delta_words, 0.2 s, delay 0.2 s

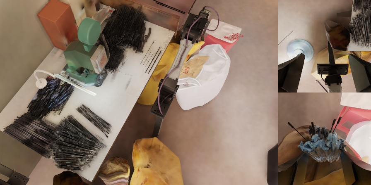R 381 1206 1047, 24 61 75, 92 12 -38, 61. L -406 800 23, -42 88 21, 45 0 89, 87. Camera 1121, 0 90 43, 100 0 0

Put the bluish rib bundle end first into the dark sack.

R left 6 down 23 away 12 tipaway 3 ccw 1 tipright 1 close 41 L right 0 tipaway 0 open 1
